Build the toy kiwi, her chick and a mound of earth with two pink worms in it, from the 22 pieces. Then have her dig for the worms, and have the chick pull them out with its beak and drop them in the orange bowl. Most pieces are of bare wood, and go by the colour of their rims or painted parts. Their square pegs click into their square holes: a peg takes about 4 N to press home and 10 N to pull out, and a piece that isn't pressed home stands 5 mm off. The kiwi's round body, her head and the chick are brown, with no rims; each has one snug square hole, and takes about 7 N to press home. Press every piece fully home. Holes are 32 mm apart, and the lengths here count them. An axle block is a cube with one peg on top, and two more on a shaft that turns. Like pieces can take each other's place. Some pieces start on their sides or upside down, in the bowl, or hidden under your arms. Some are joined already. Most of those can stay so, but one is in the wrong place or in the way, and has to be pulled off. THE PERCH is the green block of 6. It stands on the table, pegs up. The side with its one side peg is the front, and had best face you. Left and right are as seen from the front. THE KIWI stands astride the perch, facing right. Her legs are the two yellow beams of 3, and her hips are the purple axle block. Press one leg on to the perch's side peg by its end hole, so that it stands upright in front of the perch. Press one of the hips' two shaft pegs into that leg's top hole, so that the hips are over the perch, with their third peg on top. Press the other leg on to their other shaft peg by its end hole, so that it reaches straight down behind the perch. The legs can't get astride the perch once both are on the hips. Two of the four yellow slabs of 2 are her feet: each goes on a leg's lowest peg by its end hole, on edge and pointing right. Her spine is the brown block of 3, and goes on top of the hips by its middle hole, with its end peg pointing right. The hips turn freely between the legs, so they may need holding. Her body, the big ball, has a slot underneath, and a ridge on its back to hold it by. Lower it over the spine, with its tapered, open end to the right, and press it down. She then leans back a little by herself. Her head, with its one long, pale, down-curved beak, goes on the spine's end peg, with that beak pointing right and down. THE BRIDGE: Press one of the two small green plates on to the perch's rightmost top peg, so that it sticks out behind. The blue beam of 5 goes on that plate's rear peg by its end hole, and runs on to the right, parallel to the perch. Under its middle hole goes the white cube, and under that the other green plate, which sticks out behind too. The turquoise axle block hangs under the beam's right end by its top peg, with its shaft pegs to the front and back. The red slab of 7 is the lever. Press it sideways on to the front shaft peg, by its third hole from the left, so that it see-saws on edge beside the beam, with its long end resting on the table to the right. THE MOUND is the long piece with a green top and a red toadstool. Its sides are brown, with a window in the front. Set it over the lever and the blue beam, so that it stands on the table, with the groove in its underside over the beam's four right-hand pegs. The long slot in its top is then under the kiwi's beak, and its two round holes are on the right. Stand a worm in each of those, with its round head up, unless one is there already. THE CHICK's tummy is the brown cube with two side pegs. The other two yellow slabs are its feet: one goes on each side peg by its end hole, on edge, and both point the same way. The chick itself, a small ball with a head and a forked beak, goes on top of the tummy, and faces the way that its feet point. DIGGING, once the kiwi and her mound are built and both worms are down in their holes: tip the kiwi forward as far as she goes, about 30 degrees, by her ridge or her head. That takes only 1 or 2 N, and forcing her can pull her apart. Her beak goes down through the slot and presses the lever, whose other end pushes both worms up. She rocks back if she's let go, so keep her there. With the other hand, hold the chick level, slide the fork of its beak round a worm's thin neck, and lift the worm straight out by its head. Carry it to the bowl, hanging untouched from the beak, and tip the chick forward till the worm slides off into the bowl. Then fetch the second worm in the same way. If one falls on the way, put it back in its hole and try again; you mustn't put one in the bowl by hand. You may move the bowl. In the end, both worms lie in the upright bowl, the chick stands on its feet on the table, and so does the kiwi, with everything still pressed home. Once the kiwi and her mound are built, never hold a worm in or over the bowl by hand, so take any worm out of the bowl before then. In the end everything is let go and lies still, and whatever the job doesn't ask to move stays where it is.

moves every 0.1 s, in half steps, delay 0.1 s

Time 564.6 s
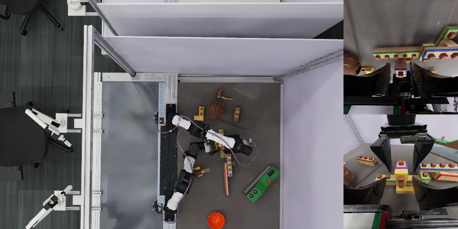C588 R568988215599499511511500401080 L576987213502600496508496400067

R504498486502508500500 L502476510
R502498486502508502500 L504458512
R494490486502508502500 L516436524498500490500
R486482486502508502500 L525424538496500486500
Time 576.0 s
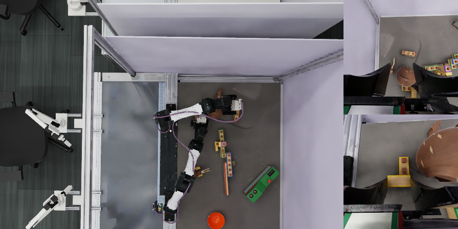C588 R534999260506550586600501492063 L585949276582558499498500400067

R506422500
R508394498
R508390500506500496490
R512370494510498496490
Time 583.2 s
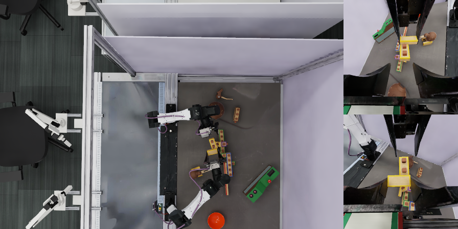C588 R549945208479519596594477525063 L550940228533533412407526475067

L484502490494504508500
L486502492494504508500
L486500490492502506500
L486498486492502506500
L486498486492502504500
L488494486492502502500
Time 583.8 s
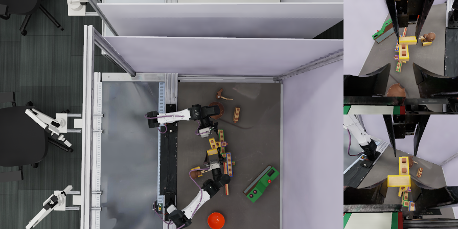C588 R549945208479519596594477525063 L549940228533533411407526474067

L492496488492502504500
L492498488492502504500
L494500488494504506500
L494502486494504506500
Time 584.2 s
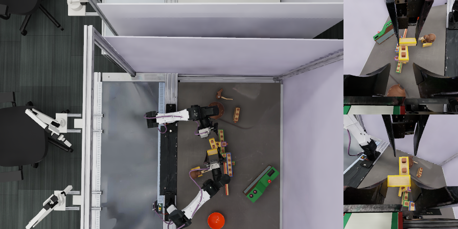C588 R549945208479519596594477525063 L549940227534531411407527474067

L496504480494504506500
L498504478494502506500
L498508476496502506500
L502506478
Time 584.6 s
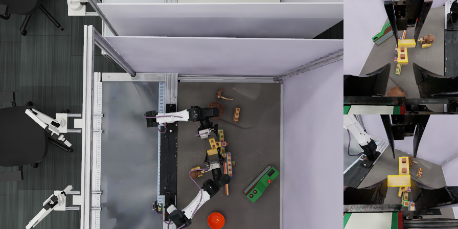C588 R549945208479519596594477525063 L549940225532530410407526475067

L504504486
L506508488500496504500
L508510490500494506500
L506514486500496506500
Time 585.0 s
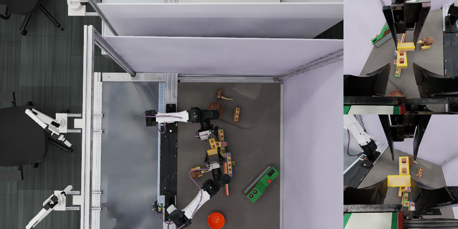C588 R549945208479519596594477525063 L549940222531529409406525476067

L508512486500494504500
L510512486502494504500
L512512486502494504500
L512508486502494504500
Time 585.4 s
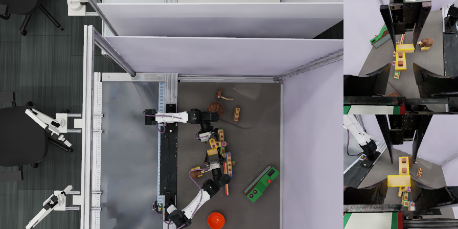C588 R549945208479519596594477525063 L550941219530528409406525477067

L512510490502494504500
L510512496502494504500
L508510500502494504500
L506510502502494504500
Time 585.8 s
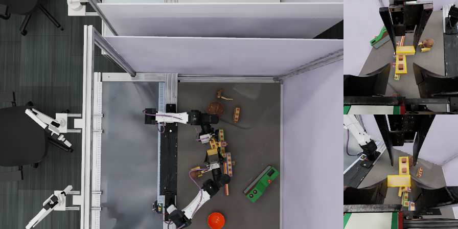C588 R549945208479519596594477525063 L550941218530528409406525477067

L504510502502494504500
L504510502502494504500
L502510502502496504500
L502508500502496504500
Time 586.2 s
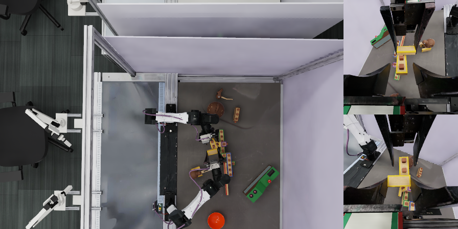C588 R549945208479519596594477525063 L551942218531528409406525476067

L502508500
L502508500
L502508502
L502508502502496504500
L502508502502496504500
L502508502502496504500
L502508502502496504500
L502508502
L500506500
L500504500
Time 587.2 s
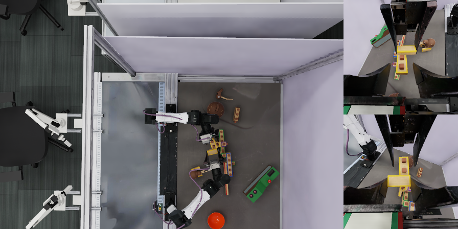C588 R549945208479519596594477525063 L551942218532529410406524475067

hold
hold
hold
L500500500500500500460
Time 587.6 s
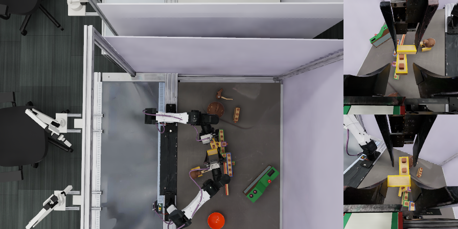C588 R549945208479519596594477525063 L551943218532530410406523474067

L500500500500500500460
L500500500500500500460
L500500500500500500469
L500500500500500500470
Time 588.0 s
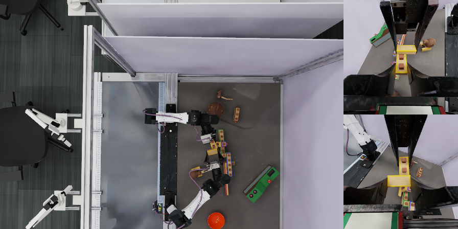C588 R549945208479519596594477525063 L551943218532530410406523474031

L500500500500500500470
hold
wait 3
R500500500500500500527
R500498500500500500527
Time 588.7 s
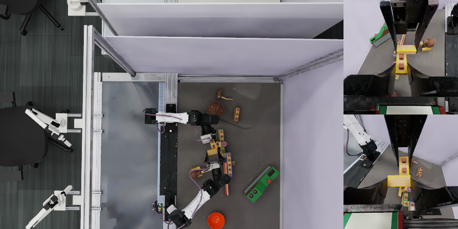C588 R549945208479519596594477525063 L551943218532530410406523474031

R500498500500500500525
hold
hold
hold
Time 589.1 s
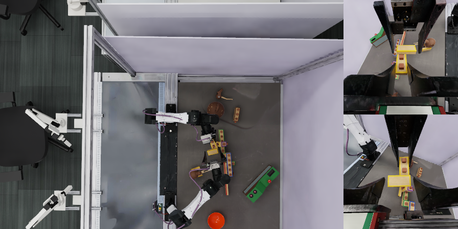C588 R549945208479519596594477525088 L551943218532530410406523474031

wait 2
L500508508
L500516516
L501530530
L501542542
L501544544500502504490
L503544540500502510490
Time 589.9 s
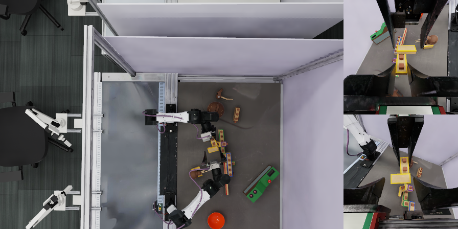C588 R549945208479519596594477525088 L552947222535531412407524472031

L507532530500500520490
L510520522501498528490
L518500514503492534490
L528486513507486536490
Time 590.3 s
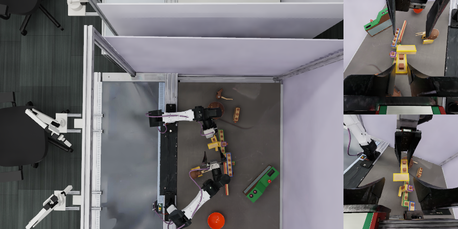C588 R549945208479519596594477525088 L554954227532537413405512470031

L532488513509480542490
L532494513511476548490
R502498492 L528502509511474552490
R504496484 L526502509513472552490
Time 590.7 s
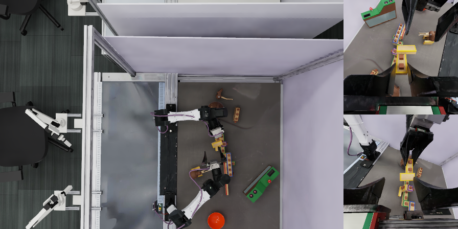C588 R549945208479519596594477525088 L560953229532547418408495462031

R505494470 L526502509513470552490
R505494460498502500500 L528502511515468550490
R493500466494506498500 L528504511515466550490
R482508476490510500500 L526506511517464550490
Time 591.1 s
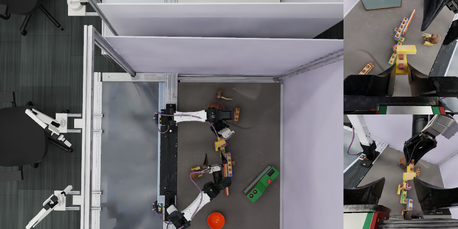C588 R551942204481518597594475523088 L564953229531558425415481451031

R466522501484518498500 L528504511517464548490
R462536519478528498500 L532504511517464544490
R453542533478536498500 L542502517517466540490
R455542535478540500500 L548500523515470534490
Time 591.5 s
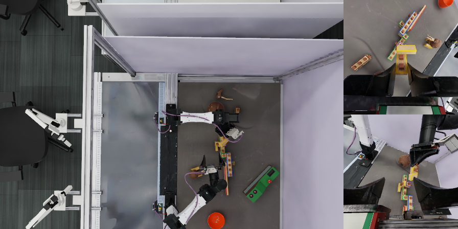C588 R546940203488522597594472518088 L570954230528570434429469437031

R480538518482538502500 L536498521510478524490
R498526510488536500500 L530498521508484518490
R506526504490534502500 L522498522506488514490
R500528504492530502500 L530492523504492510490
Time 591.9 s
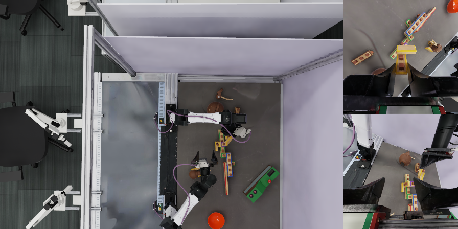C588 R539941207500528596595470509088 L577955232526576441440465428031

R492520508494524502500 L530496523504492508490
R494516508496520502500 L522498522504494508490
R500514506498518502500 L514496522502494506490
R500516506498516502500 L514494522502494504490
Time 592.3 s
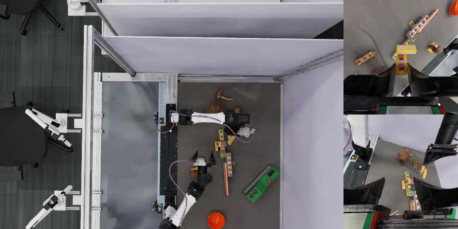C588 R538942207508531595595470502088 L581955233525578442442464427031

R498516506498514502500 L516494524502494504490
R496514506500514500500 L518496524502494504490
R494512506500514500500 L520498524502494504490
R498510506500512500500 L512498520
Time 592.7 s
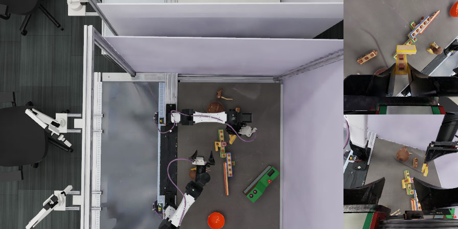C588 R537943207512532594595470498088 L583955234525578443443464426031

R502508506502510502500 L508498518
R504508506502508502500 L504496514
R504508506502508502500 L504494514
R504508506502506502500 L504494514
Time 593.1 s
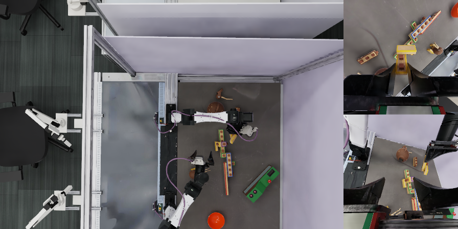C588 R536943207514533593595469496088 L584955235525579443444464425031

R502508506502506502500 L504494514
R502508506 L504494514
R502508506 L506494514
R502508508 L506494514
R502508506 L504496512
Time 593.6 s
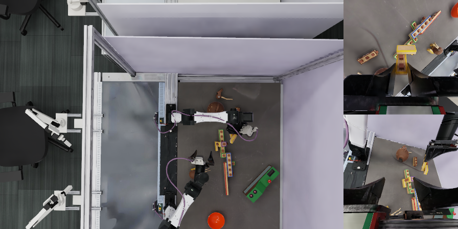C588 R536943207515533593595470496088 L584955235525579444444464425031

R502508506 L502498510
R502508506 L502498510
R502508506 L502498510
R502508506 L502498510
R502508506 L504498510
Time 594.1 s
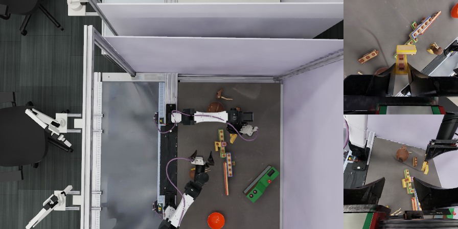C588 R536943207515533593595470496088 L584955236525579444445464425031

R502508506 L504498510
R502508506 L504498508
R500506506 L504498508
R500502506 L504498508
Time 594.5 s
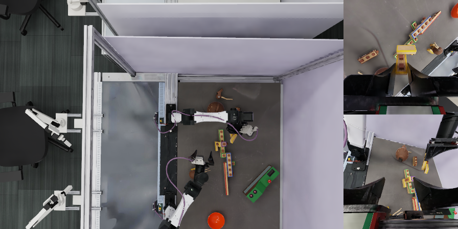C588 R536944207516533593595470494088 L584955236525579444445464425031

R502502504 L504498508
R500504504 L504498508
R500504504 L504498508
R500504504 L502500506
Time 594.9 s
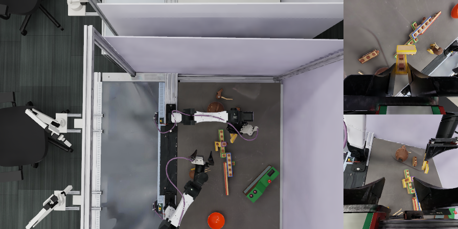C588 R537944208517532593595470493088 L584955236525579444445464425031

R500504504
R500504504
R494504504500504498500 L508502506
R490502504500508498500 L518504512502500502490
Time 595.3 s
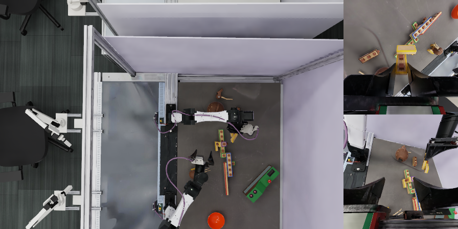C588 R536943208517532593595470493088 L584955236525579444445464424031

R476498500500518496500 L541510527504496504490
R468490497502526496500 L557518539504494506490
R466482489506536494500 L559528545506492510490
R470476483510544494500 L553536545506490512490
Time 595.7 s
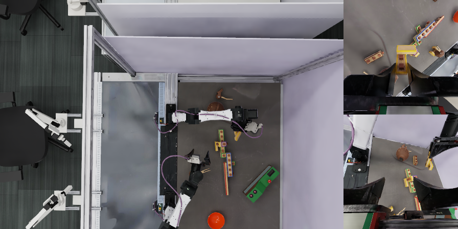C588 R531944208522532592594469488088 L592956240526580446448464422031

R491478472512550494500 L532542525510488518490
R509478468512554494500 L516544506512484522490
R541476461514558496500 L498544478517476528490
R559472461516560496500 L487546460519470530490
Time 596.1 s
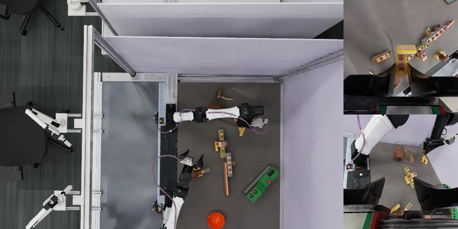C588 R525941206539527588590467471088 L599963246524584452457464417031

R575472457518562496500 L481546436523466530490
R581470454520560496500 L479554428523462528490
R581470450520558496500 L481556432526456523490
R583470446522558496500 L485552438528452517490
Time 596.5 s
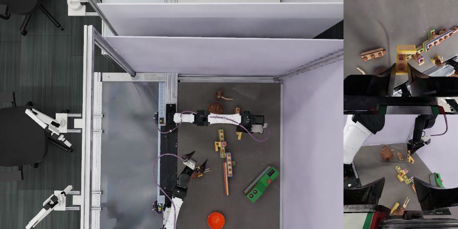C588 R533937201561520577578468447088 L596970237516592463475468409031

R583472440522558498500 L489540442528448509490
R581474436522560498500 L489534442530448503490
R577478437522558498500 L485532442530446497490
R571480439522558498500 L485524444530446491490
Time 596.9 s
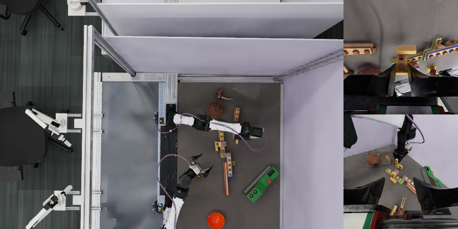C588 R543932193578512561562474426088 L593980228512597480497480402031

R567496459520554498500 L487516448526448486490
R566512481518550500500 L493504454524450482490
R562540517514542500500 L499492468518458480490
R559554541512536500500 L502484480514468480490
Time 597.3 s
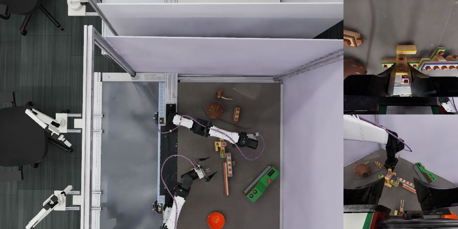C588 R551931188590505543543481412088 L589988219513599496518494402031

R549542543514528498500 L502480490510476482490
R541532547516526498500 L502480494508484484490
R537524549520522496500 L502480496506492486490
R537528557522522496500 L500480496504496488490
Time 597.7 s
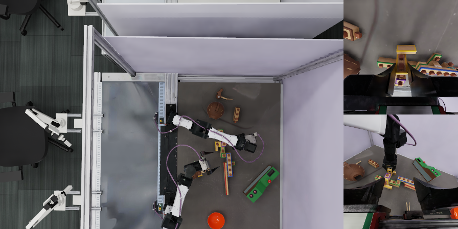C588 R556942195595506531532482407088 L589988217517599502529497404031

R527526543516516496500 L500480498504498488490
R521538542514516498500 L500480498504500490490
R517542542514516496500 L500480498504500490490
R519552550516516496500 L500480498504500490490
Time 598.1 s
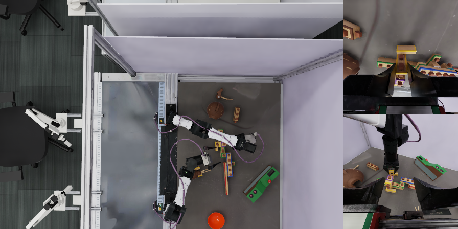C588 R560949200597503524524487404088 L589988217517598503530498405031

R515546540510512498500 L500480498504500490490
R513554534510512498500 L500480498504500490490
R511550534514514498500 L500480498504502490490
R511562540516516498500 L500480498504502490490
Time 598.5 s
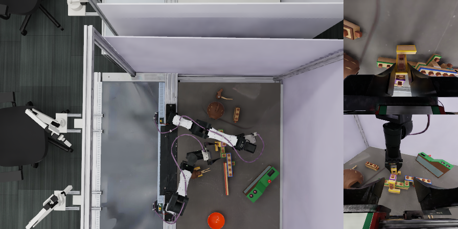C588 R562959205598502519519491402088 L589988217517598503530498405031

R509558534510512500500 L498480498502502490490
R504558524508512500500 L496480498502502492490
R504546518510510498500 L496482498502502492490
R506542520510510498500 L496482498502502494490
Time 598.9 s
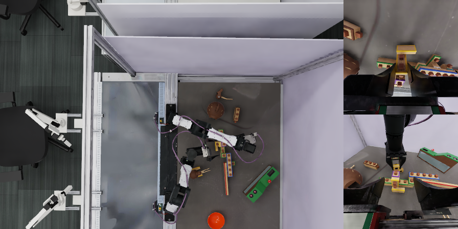C588 R562968209599501514514494401088 L590988217519598504530498405031

R504548520506510498500 L496482498502502494490
R504542518504508500500 L496482498
R502534516504508500500 L496482498
R502526514504506500500 L496482498
